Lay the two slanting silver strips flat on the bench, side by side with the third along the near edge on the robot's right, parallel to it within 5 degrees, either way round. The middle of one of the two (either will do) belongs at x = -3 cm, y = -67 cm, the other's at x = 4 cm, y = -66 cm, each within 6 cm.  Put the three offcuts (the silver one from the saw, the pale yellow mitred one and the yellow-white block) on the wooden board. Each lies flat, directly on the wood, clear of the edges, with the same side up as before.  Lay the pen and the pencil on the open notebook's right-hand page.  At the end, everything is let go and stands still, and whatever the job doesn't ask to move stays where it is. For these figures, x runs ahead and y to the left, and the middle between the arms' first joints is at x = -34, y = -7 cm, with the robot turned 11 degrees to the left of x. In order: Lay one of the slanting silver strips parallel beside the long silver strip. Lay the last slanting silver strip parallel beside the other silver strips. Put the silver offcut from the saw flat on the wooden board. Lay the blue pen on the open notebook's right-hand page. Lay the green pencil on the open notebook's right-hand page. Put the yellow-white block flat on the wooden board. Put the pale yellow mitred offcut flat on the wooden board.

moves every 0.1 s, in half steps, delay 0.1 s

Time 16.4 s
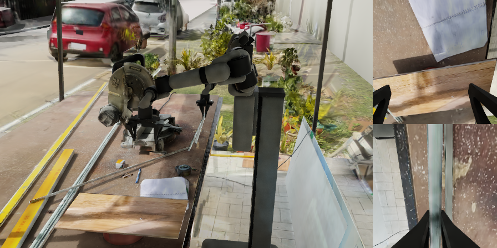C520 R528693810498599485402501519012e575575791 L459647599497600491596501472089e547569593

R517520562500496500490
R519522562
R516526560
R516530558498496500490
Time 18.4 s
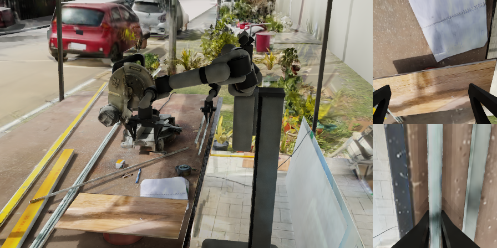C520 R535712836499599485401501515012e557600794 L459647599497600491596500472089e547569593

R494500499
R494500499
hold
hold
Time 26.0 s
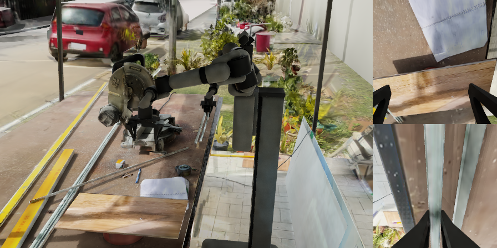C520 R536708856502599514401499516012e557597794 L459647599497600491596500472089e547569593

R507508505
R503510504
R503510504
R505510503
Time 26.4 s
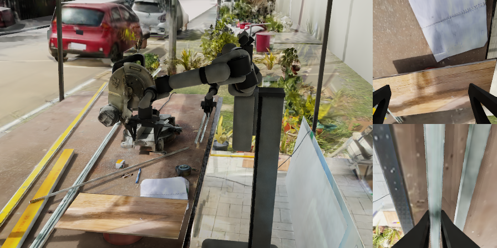C520 R537710857502599514401499516012e556600794 L459647599497600491596500472089e547569593

R503510504
R503510504
R505508503
R504502501
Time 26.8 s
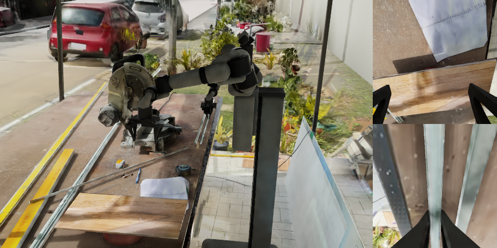C520 R537712858502599514401499516012e555603793 L459647599497600491596500472089e547569593

R504498501
R502496502
R504496501
R504496501
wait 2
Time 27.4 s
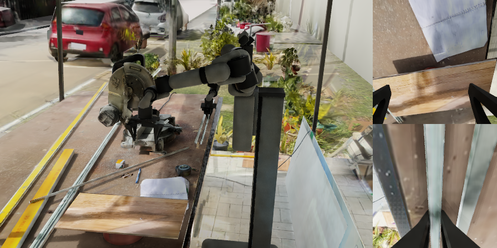C520 R537712858502599514401499515012e554604793 L459647599497600491596500472089e547569593

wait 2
R500500500500500500519
R500500500500500500519
R500500500500500500516
hold
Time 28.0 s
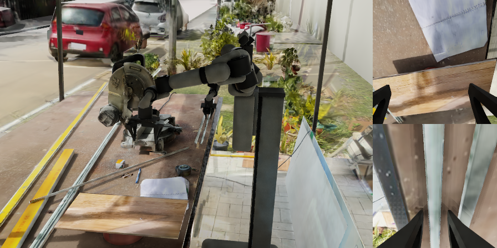C520 R537712858502599514401499515029e554604793 L459647599497600491596500472089e547569593

hold
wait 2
R500488500
R500476500
R500464502
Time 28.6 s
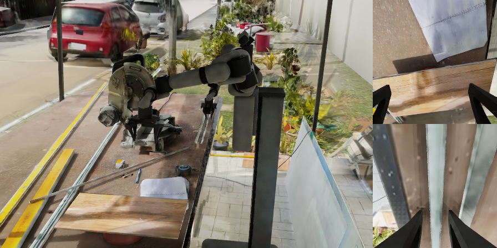C520 R537711857502599514401500514030e555602794 L459647599497600491596500472089e547569593

R499460504
R490440485500504500500
R483420464500506500500
R469428452501508504500
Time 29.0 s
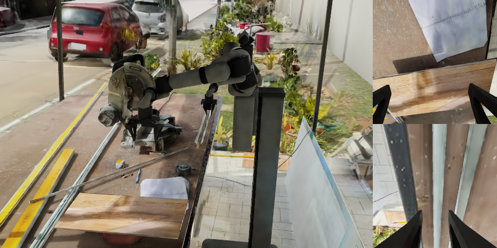C520 R537705855503599513401501514030e558594794 L459647599497600491596500472089e547569593

R465448452501510506500
R472466443498508502500
R475474439496508501500
R472472441496508503500
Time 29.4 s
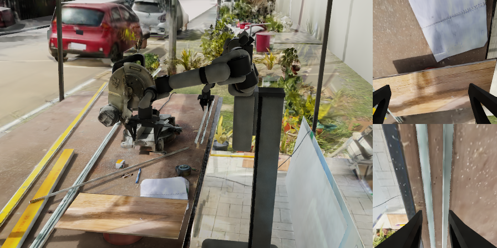C520 R531694842501599511402499519030e568579792 L459647599497600491596500472089e547569593

R474472443498510502500
R475476439498510502500
R475480437498508502500
R475482439496508501500
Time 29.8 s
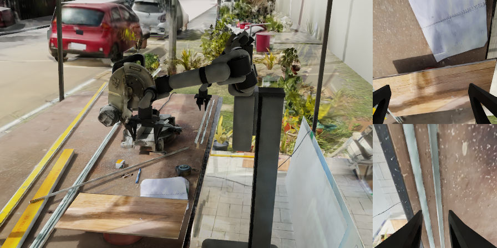C520 R525689829500600510403498524030e574574790 L459647599497600491596500472089e547569593

R477484435496510501500
R477486435498510500500
R477488433496508501500
R477492435496508501500
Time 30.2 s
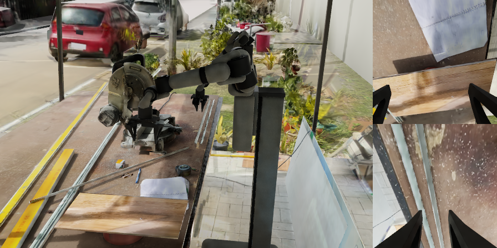C520 R519686816499600508404497529030e576571789 L459647599497600491596500472089e547569593

R477494433496506499500
R478496430496506499500
R476496427496506501500
R476498427498506500500
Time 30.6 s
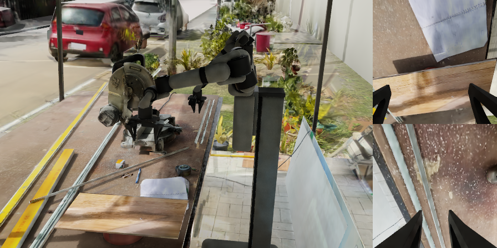C520 R515685804499600506406497534030e576571788 L459647599497600491596500472089e547569593

R474500429498506500500
R474500427496506501500
R474500427496506501500
R470498429496506501500
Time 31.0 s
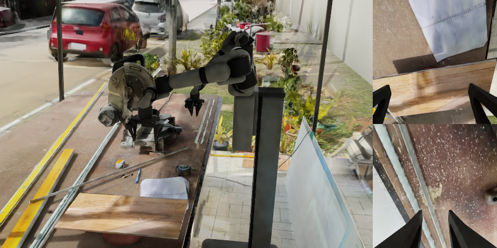C520 R510685790499600504408497538030e572571789 L459647599497600491596500472089e547569593

R470500427496504501500
R476502427496506501500e467520507
R477504424496506501500e465524507
R482506426496506499500
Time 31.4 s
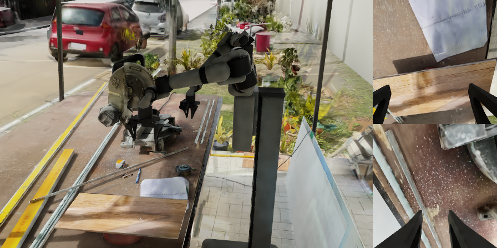C520 R503683776496600503409495542030e565573789 L459647599497600491596500472089e547569593

R484508428495506497500
R477502424496506499500
R475502425496506501500
R479504422496504499500
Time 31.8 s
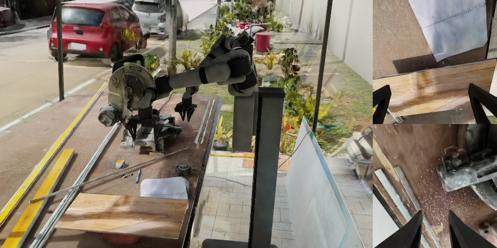C520 R498684763495600501412495547030e556578789 L459647599497600491596500472089e547569593

R481506424496504499500
R481504424496504499500
R483504424496506499500
R481504424496506499500
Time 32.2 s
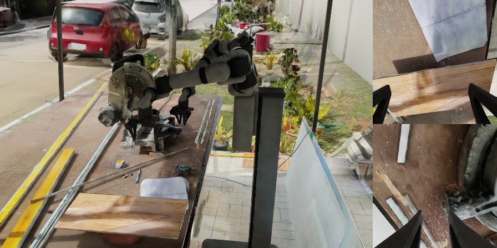C520 R493684748494600499414495551030e546584788 L459647599497600491596500472089e547569593

R480506428496504499500
R478508430496504499500
R477508433498506498500
R474508431498506498500
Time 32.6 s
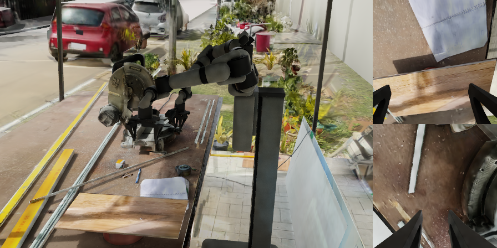C520 R487684734492600496416496554030e536592784 L459647599497600491596500472089e547569593

R472510429496506499500
R473510433496506499500
R471512433495506497500
R469512434495506497500
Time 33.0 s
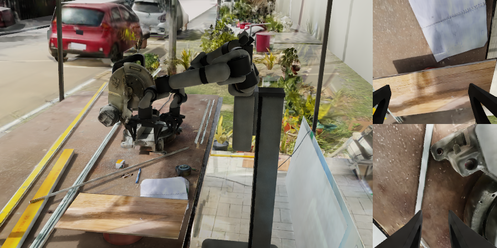C520 R480686721491599495419496558030e527600778 L459647599497600491596500472089e547569593

R467512434496504499500
R467514434496504499500e456508444
R463514436498506498500e457500439
R457510439498504502500
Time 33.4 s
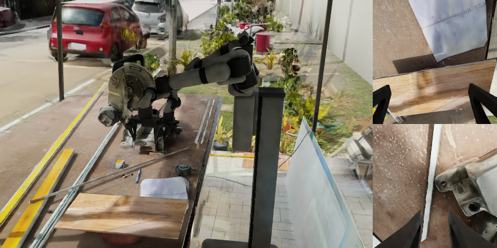C520 R474688711492599492421498562030e519606769 L459647599497600491596500472089e547569593

R455508436496504503500
R453512436494506501500
R457518439496506501500e471502433
R460520441496506499500e472498429
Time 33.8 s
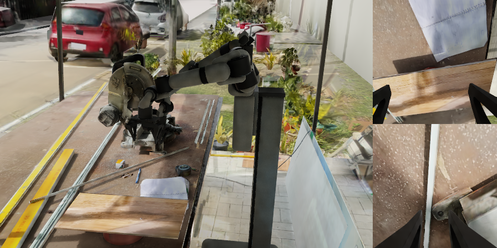C520 R462691699489599492425497566030e512608756 L459647599497600491596500472089e547569593

R457516439496504499500
R451512438494504501500
R460512441494504501500
R473516447494502499500
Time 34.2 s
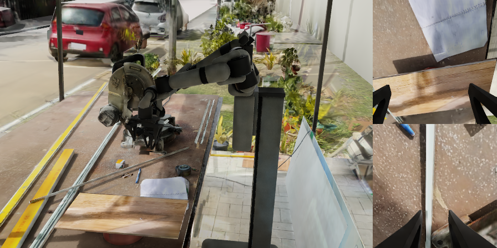C520 R452695690488599492428497569030e508609742 L459647599497600491596500472089e547569593

R478512455494502499500
R488506471
R492504475
R489506477498502498500
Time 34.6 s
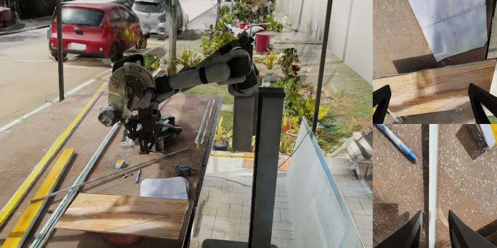C520 R448697684487599490429498570030e506610734 L459647599497600491596500472089e547569593

R489506475
R494506475495502497500
R495504480
R496504482
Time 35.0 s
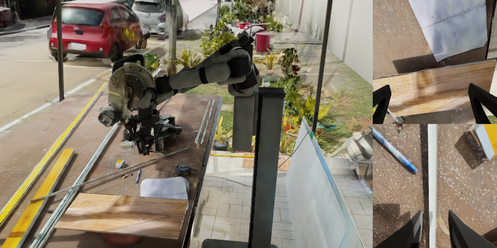C520 R445698681487599490430498571030e506610728 L459647599497600491596500472089e547569593

R498504482
R498504482
R498504484496502499500
R500502486
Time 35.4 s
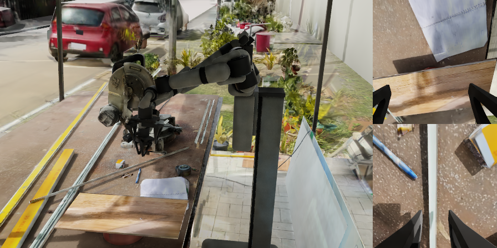C520 R443698679487599490430498572030e506609724 L459647599497600491596500472089e547569593

R503502490
R503502494
R503502495
R503502495
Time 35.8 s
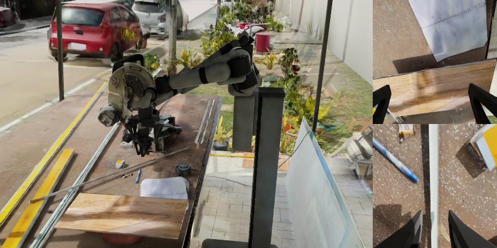C520 R443699678487599489431499572030e506609723 L459647599497600491596500472089e547569593

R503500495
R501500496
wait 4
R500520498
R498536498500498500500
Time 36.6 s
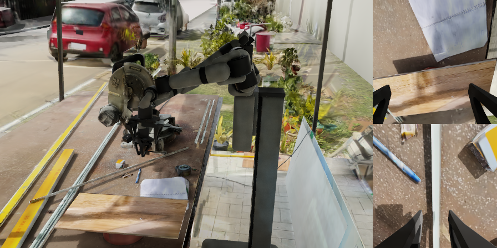C520 R443699678487598488431500572030e506609722 L459647599497600491596500472089e547569593

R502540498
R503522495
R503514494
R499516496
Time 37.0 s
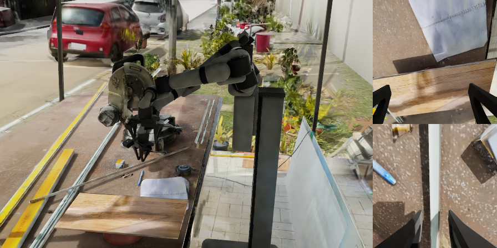C520 R443705678488599488430500572030e507611718 L459647599497600491596500472089e547569593

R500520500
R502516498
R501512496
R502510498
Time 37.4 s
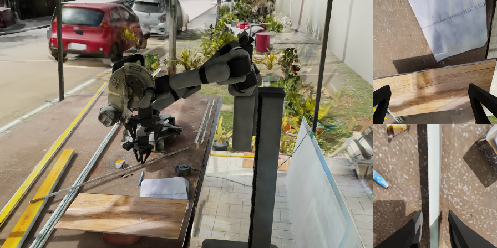C520 R443709678488599488430500572030e507612715 L459647599497600491596500472089e547569593

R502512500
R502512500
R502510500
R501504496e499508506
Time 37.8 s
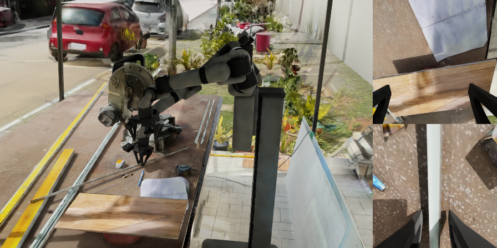C520 R443711678488599488430500572030e507613714 L459647599497600491596500472089e547569593

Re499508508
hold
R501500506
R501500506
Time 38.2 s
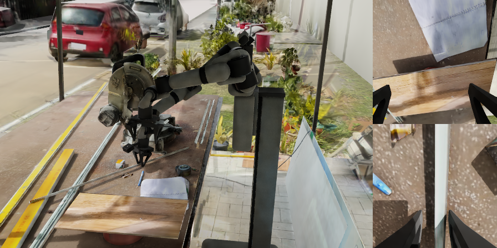C520 R443711676487598487430501571030e507613714 L459647599497600491596500472089e547569593

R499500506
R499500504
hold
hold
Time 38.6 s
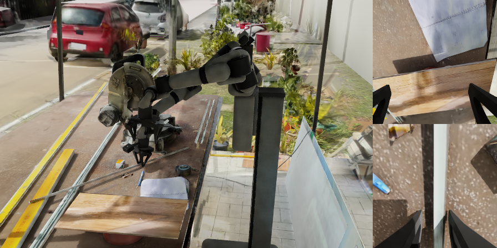C520 R443711676488598487430500571030e507613714 L459647599497600491596500472089e547569593

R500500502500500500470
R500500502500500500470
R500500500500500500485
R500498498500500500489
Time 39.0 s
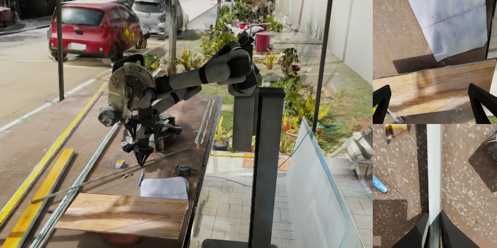C520 R443711677487598488430500572012e507614714 L459647599497600491596500472089e547569593

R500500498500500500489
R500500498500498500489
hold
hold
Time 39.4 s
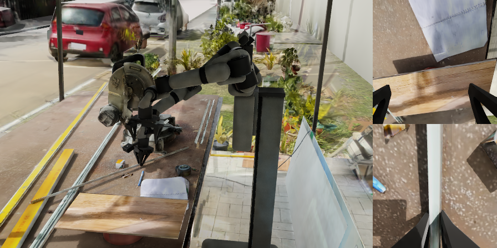C520 R442711677487598488430500571012e507614714 L459647599497600491596500472089e547569593

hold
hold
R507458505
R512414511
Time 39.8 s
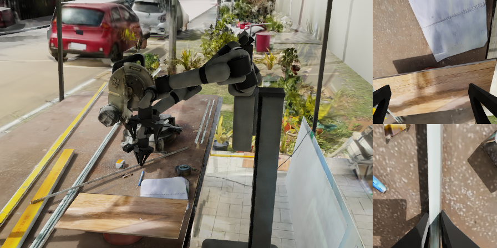C520 R444710677488598487430501571012e507613716 L459647599497600491596500472089e547569593

R513394535
R516400558505502505490
R536440570504498501490
R540466569504492501490
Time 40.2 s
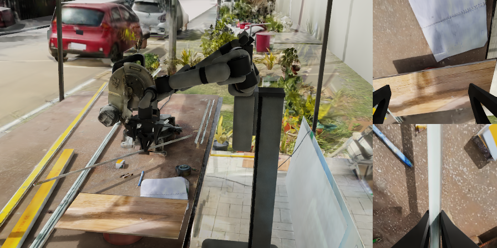C520 R449691680488598486429502570012e506608734 L459647599497600491596500472089e547569593

R541476565504490501490
R543482561502492502490
R545488560502492502490
R547496562502492500490e527462561
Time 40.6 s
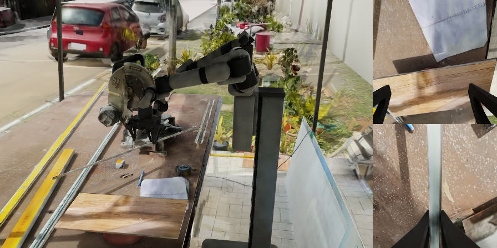C520 R459687691489598486424501565012e510604751 L459647599497600491596500472089e547569593

R544494558500492500490e528456557
R544488555500492502490
R544490555500492502490
R546496558500490502490
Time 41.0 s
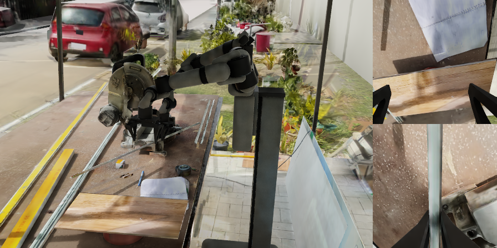C520 R469687702491599486420500560012e515598762 L459647599497600491596500472089e547569593

R543496561500492502490
R542494559500492502490
R540492559500492502490
R543494561500492500490
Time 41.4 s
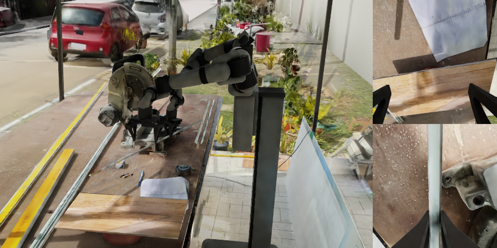C520 R478687714491599486416500554012e523592772 L459647599497600491596500472089e547569593

R539494561500492500490
R538494559500490502490
R538494559500490502490
R538494559498492502490
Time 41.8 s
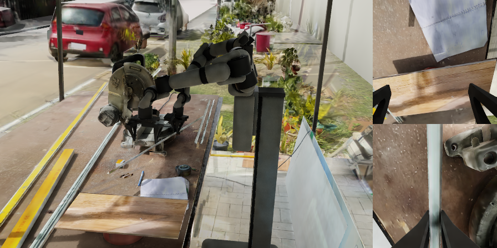C520 R487687726493599486412500548012e533586779 L459647599497600491596500472089e547569593

R535494562498494502490
R535494564500492500490
R535494562500492500490
R534492558500492502490
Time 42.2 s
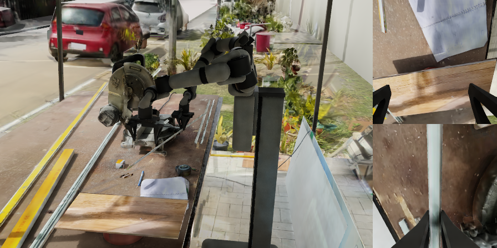C520 R495687739494599486409500542012e544579784 L459647599497600491596500472089e547569593

R535494560498492502490
R533494560498492502490
R531494564500494502490
R529496565500494502490
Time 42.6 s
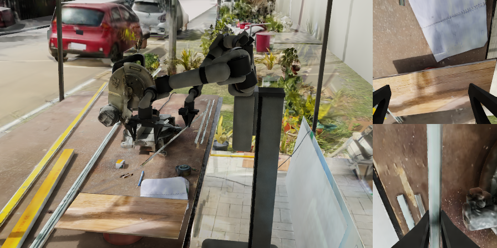C520 R502687751494599486407500536012e555574787 L459647599497600491596500472089e547569593

R529498563500492500490
R526500569500492500490
R524498571500494502490
R524500571500494502490e551498507
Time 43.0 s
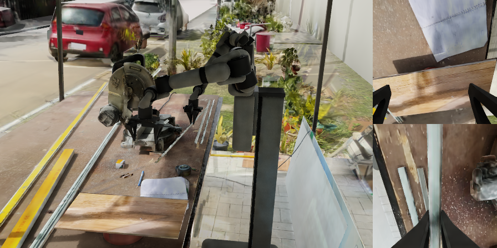C520 R508688764496599485405500530012e564571787 L459647599497600491596500472089e547569593

R524502569500492502490e545502506
R526508569500494500490
R526508569500494498490
R523510567500494498490
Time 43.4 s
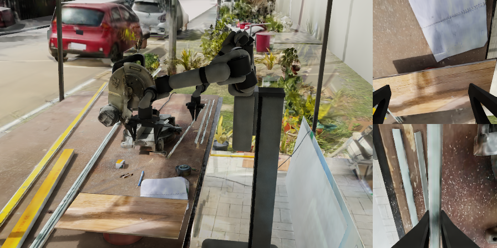C520 R512688778495599486403499524012e572571788 L459647599497600491596500472089e547569593

R521512568500496500490
R519512568498496500490
R516514569
R506514570500498500490
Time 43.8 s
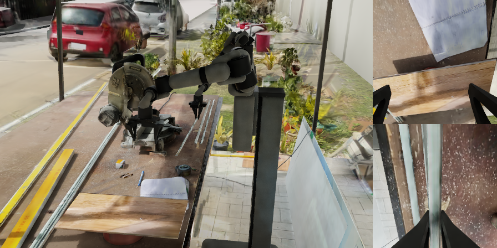C520 R516690791496599485402499520012e573572789 L459647599497600491596500472089e547569593

R505516566500496500490
R503518564
R497520563500496500490
R495520563
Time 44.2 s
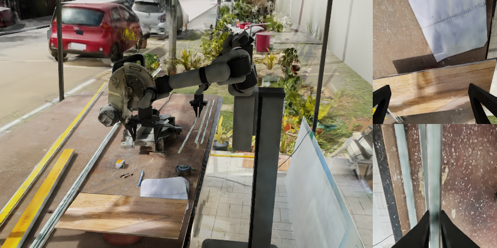C520 R517693806496599486402499519012e570575790 L459647599497600491596500472089e547569593

R496522561498496498490
R496524561
R498524559500496500490
R501536550
